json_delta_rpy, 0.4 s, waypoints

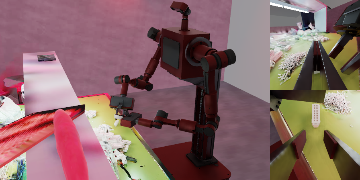R 430 -46 21, 36 53 -77, 82 -57 0, 36. L 461 -3 60, 68 -73 0, -73 -68 -10, 1. Camera 952 1673 878, -33 -88 -34, -94 35 0

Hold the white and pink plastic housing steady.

{"right": {"position": {"x": 1.5, "y": 2.7, "z": -0.2}, "rotation": {"roll": -0.1, "pitch": -0.3, "yaw": -0.1}, "grip": 0.40}, "left": {"position": {"x": -0.2, "y": 0.0, "z": -4.1}, "rotation": {"roll": -1.8, "pitch": 1.9, "yaw": 0.0}, "grip": 0.00}}
